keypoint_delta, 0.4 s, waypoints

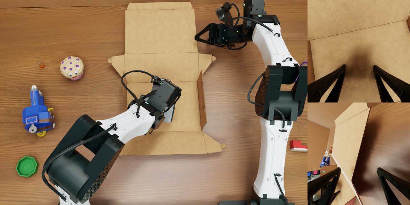R 178 838 546, -76 60 23, 65 70 30, 80. L 17 886 319, 9 88 46, 98 1 -20, 59. Camera 902, 0 94 35, 100 0 0

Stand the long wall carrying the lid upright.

R495509508490475487480490502 L501512498502502496493501497
